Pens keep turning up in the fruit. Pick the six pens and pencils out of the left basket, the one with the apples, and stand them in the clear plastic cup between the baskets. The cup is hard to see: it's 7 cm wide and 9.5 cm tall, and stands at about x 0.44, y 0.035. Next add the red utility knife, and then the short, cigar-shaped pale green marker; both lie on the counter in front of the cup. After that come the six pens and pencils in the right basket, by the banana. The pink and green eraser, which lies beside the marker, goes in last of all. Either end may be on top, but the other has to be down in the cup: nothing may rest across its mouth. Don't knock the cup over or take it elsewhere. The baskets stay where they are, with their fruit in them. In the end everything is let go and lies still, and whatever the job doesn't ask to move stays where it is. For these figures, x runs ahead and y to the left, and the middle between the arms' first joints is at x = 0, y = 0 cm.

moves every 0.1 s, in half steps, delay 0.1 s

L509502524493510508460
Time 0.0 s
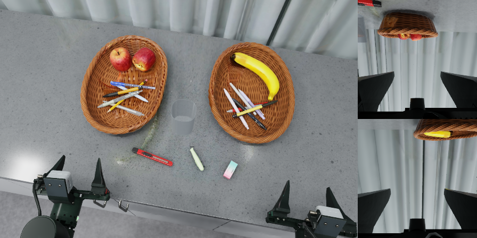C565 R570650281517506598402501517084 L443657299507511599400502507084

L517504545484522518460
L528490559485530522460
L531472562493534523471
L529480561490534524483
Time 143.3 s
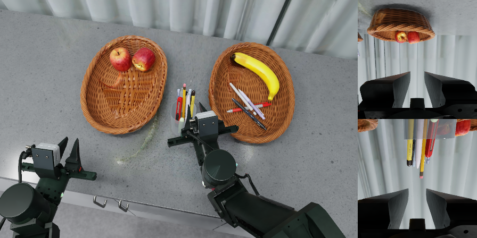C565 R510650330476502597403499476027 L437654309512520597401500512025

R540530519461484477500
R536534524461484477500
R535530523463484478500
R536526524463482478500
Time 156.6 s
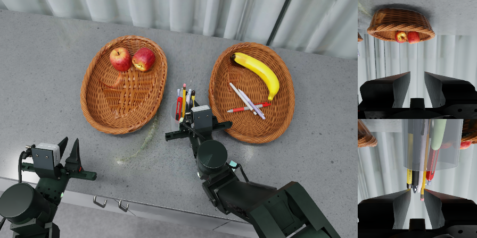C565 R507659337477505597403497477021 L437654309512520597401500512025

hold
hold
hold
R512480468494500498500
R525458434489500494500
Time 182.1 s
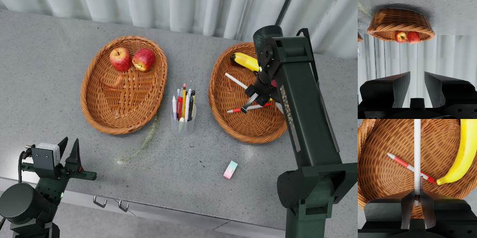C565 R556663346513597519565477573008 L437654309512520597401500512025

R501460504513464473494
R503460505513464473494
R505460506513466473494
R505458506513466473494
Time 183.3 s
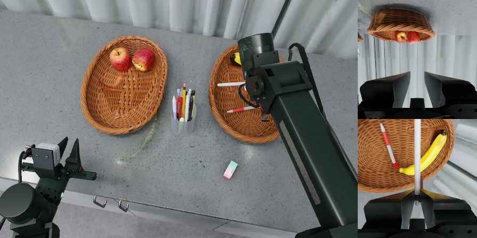C565 R552642344532577555489446583008 L437654309512520597401500512025

R473472494515464471494
R471474493515466471494
R469478492515466471494
R468480494517466474494
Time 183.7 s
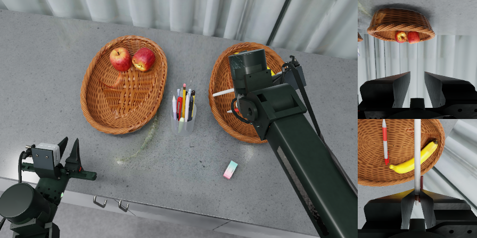C565 R547639341530568567462445574008 L437654309512520597401500512025

R466478494517466474494
R466476494517466474494
R467476492517466472494
R467478492517464474494
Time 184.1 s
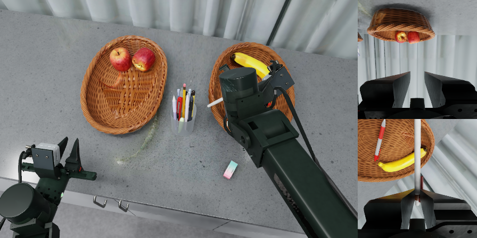C565 R540638338524558577438448559008 L437654309512520597401500512025

R467476492517464474494
R463476491517464474494
R459476489517464474494
R459478489516464476494
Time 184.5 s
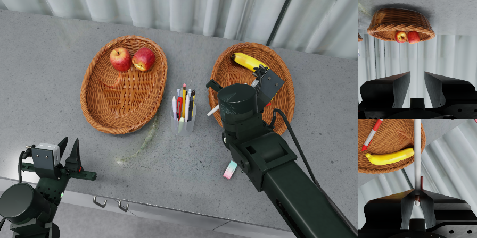C565 R535636334516549586419457540008 L437654309512520597401500512025

R459476489516462476494
R460476487516462476494
R460476487516462476494
R458478487516462476494
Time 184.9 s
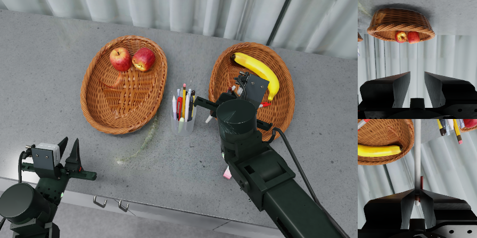C565 R527634331502541591405471515008 L437654309512520597401500512025

R458478487516462476494
R458476487516462476494
R456476488516462476494
R456476488516462476494
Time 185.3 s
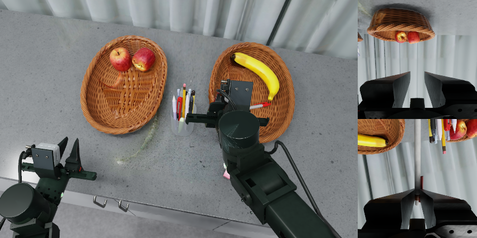C565 R522633328489536593401485494008 L437654309512520597401500512025

R442476503514472483494
R427474519511482493494
R430476524507490498494
R451486543506496500494
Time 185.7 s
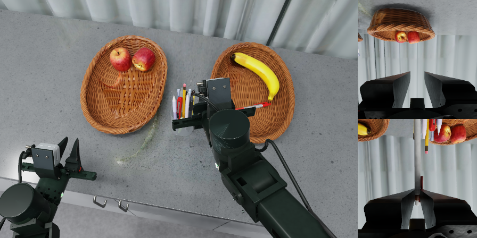C565 R509630329477533592403496477008 L437654309512520597401500512025

R464496560
R468504570
R476524549
R483544526
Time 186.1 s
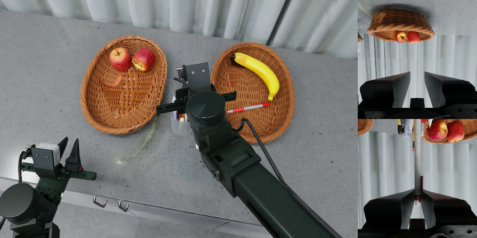C565 R504633339478533592403497478008 L437654309512520597401500512025

R491558510
R493560502505500506494
R494552500505500506494
R494540500505500506494
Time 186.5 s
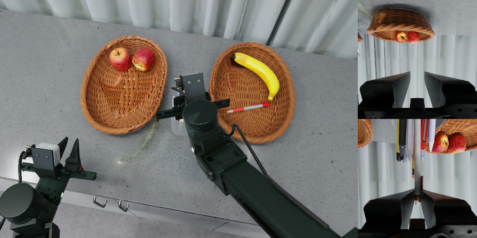C565 R503646340479534592402498478008 L437654309512520597401500512025

R494530500505498506494
R495512503505498506494
R495510503505498506494
R496510501505498506494
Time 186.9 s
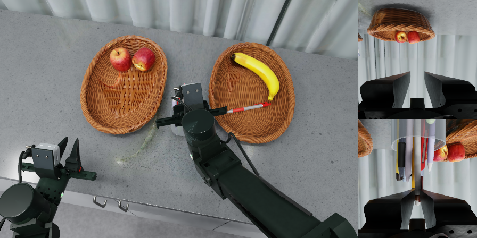C565 R503653340478533592403497478008 L437654310512520597401500512025

R496516501
R493510502
R493506502505500504494
R494508500
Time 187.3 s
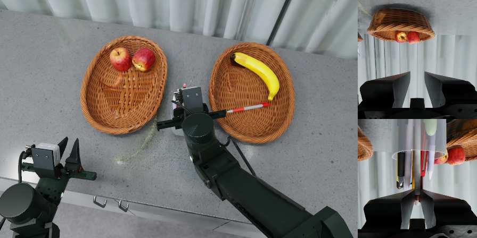C565 R503657339478533592403497478008 L437654310512520597401500512025

R496508501
R496506501
R497500503
R497496503
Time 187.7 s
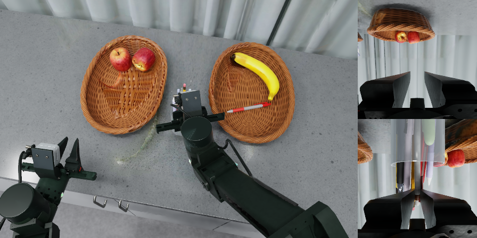C565 R502659339478532592402498478008 L437654310512520597401500512025

R497494503
R497494501
R497494501
R497494501
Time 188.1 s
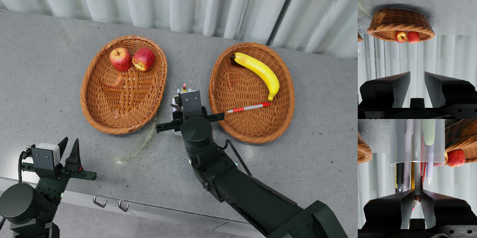C565 R502659339478531592402497478008 L437654310512520597401500512025

R497496501
hold
hold
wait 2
R500500500499498502523
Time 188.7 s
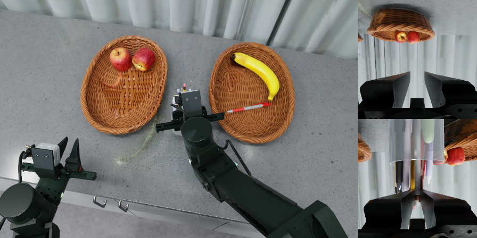C565 R502659339478531593403497478008 L437654310512520597401500512025

R500500500500498500523
R500500500500500500517
hold
hold
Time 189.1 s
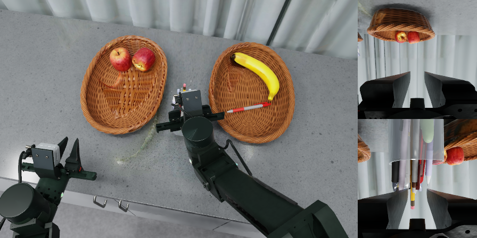C565 R502658339477531592403496477029 L437654310512520597401500512025

hold
hold
R510482469497496495500
R520464441494492492500
R529466448491480482500
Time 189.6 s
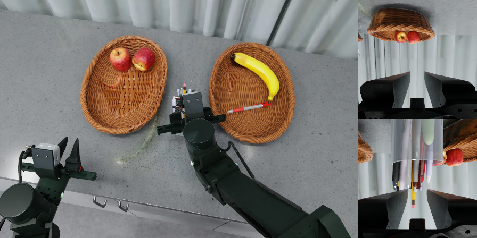C565 R504657336477532592403497477030 L437654310512520597401500512025

R530484470488472473500
R538512491483468467500
R539518504483466467500
R536518511485466468500
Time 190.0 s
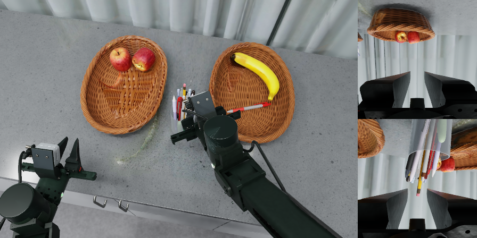C565 R510654332469543585408508462030 L437654310512520597401500512025

R534518513485466468500
R532520512485464468500
R534522511484464470500
R536522511484464470500
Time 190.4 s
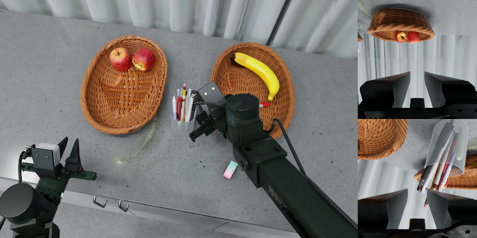C565 R519656336462558572422521441030 L437654310512520597401500512025

R535522509482464469500
R535522509483464467500
R536522507482464469500
R537524508482466469500
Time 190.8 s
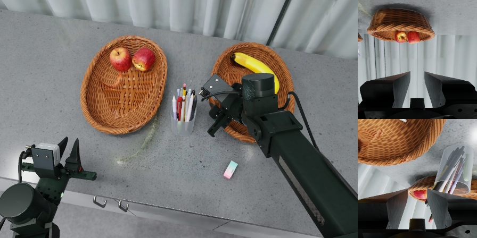C565 R525659339461570559438527427030 L437654310512520597401500512025

R536524507482466471500
R536524505482464471500
R536524505482464471500
R537526503482464471500
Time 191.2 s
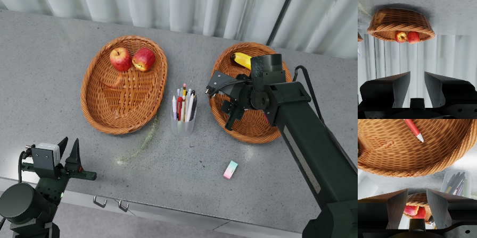C565 R532662343465582545459530414030 L437654310512520597401500512025

R535530503482466471500
R535536501480466471500
R535538501480466469500
R530542497480466469500
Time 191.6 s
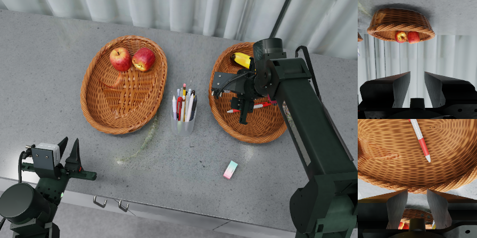C565 R539666346474592530483527405030 L437654310512520597401500512025

R526544496480468471500
R521548492480468471500
R514546490481470473500
R508534488485478483500
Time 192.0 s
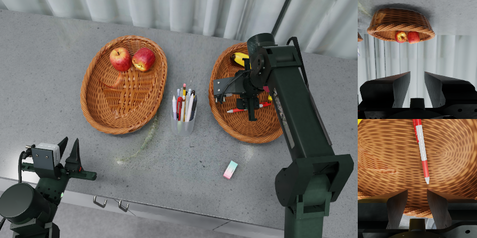C565 R544674348487598518505519402030 L437654310512520597401500512025

R502526488489484488500
R500524487490488493500
R501524490492492493500
R503524490491494495500
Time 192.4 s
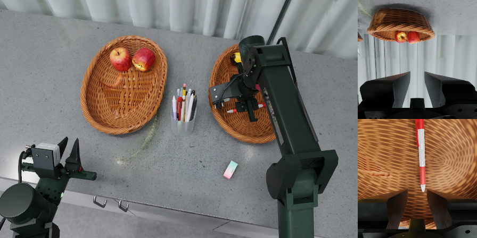C565 R544678348494599512516513402030 L437654310512520597401500512025

R500522492493492496500
R499522491493492496500
R499520491493492496500
R499518491493494496500
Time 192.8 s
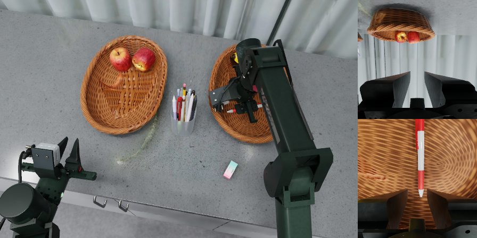C565 R545682348497599510521511403030 L437654310512520597401500512025

R499510491494496498500
R499506491
R499504491
R499504491
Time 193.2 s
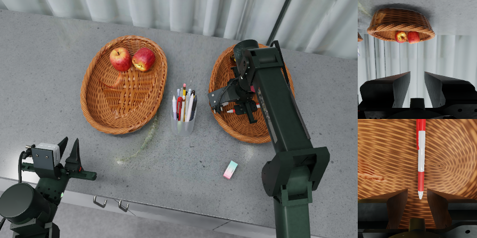C565 R545683348498600509522510403030 L437654310512520597401500512025

R499504491
R498504493
R499504496
hold
hold
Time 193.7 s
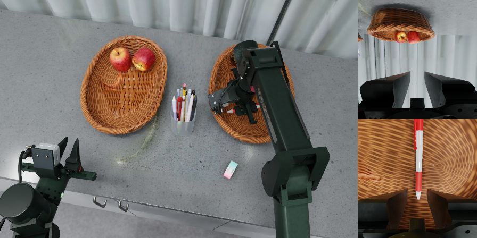C565 R545683347499600508523508403030 L437654310512520597401500512025

hold
hold
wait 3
R500504500
R500510500498502499500
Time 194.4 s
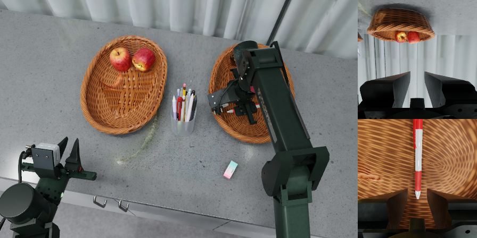C565 R544684346498600507523507403030 L437654310512520597401500512025

R499512502
R499514502
R500516500
R499514502498500499500
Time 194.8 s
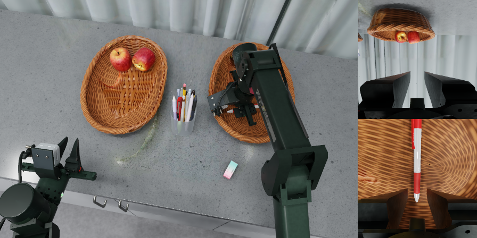C565 R545687346498600506523506403030 L437654310512520597401500512025

R501512504
R500514500
R501516498
R499508502
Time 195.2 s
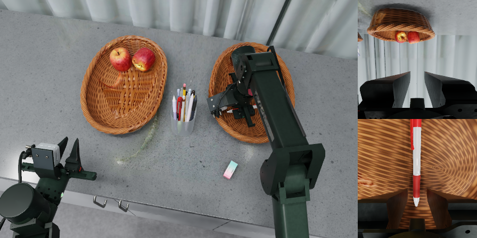C565 R544689346498600505523505403030 L437654310512520597401500512025

R499502504
R499502504
R500500500
hold
hold
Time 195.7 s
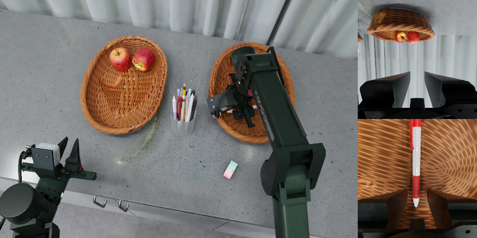C565 R544689346498600505523506403030 L437654310512520597401500512025

hold
hold
R500500500498500499471
R500500500498500499471
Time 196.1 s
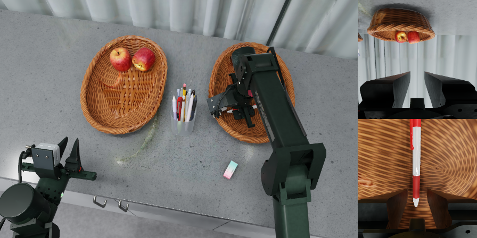C565 R544689346498600506523506403023 L437654310512520597401500512025

R501500498498500499484
R501500498500500500493
R501500498500500500493
R500500500500500500493
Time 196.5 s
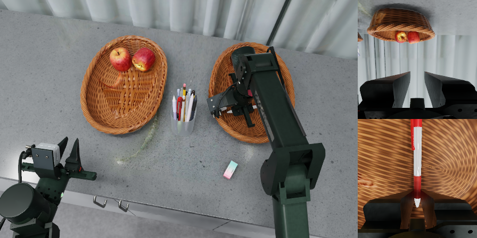C565 R544689346498600506523506403009 L437654310512520597401500512025

R501472498
R501444498501502503493
R499426497507508511493
R499424497509514518493
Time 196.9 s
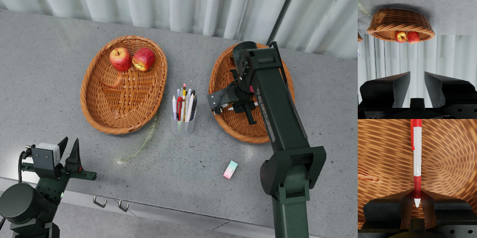C565 R544683346497600506522507403009 L437654310512520597401500512025

R499420502512520521493
R498416506514520523493
R495444503510514516493
R496474501504506508493
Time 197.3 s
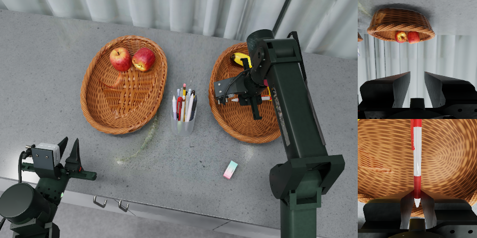C565 R545670346487598513511514402009 L437654310512520597401500512025

R497492503
R497496503
hold
R497500503
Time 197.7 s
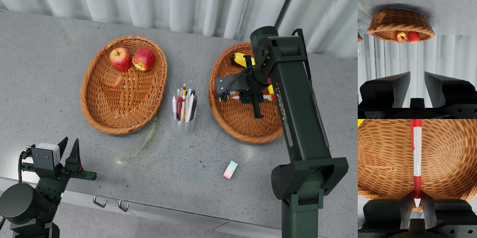C565 R545668346486598514509515402009 L437654310512520597401500512025

R497496503
R497496503
R499496502
R499494502
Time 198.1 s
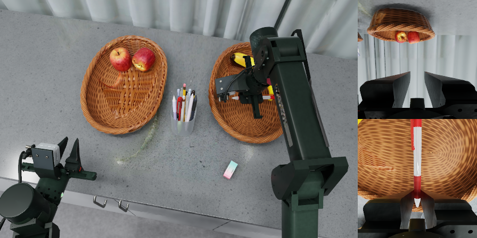C565 R544669346485598514509515402009 L437654310512520597401500512025

hold
hold
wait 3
R487488494507510513493
R476476488512520523493
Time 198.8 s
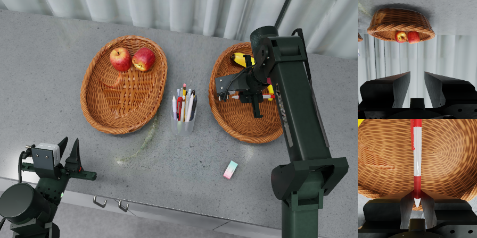C565 R544669345484598513507515401009 L437654310512520597401500512025

R470460497520528529493
R468456502523530532493
R469460499521530532493
R469460499521530532493
